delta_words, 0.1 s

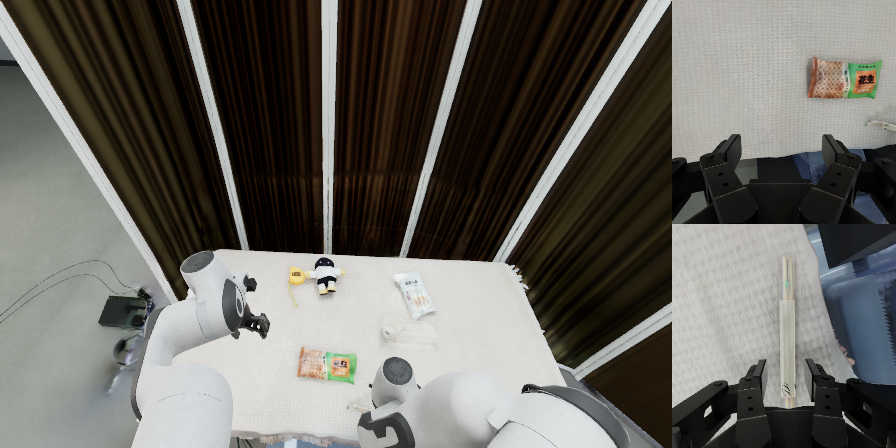R 164 1097 277, 0 100 -1, -36 0 -93, 34. L -215 857 403, 17 99 -2, 98 -17 -6, 70. Camera 1150, 2 72 70, 100 -3 0

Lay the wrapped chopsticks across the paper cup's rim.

R right 1 down 8 near 2 tipaway 0 open 1 L right 0 close 1
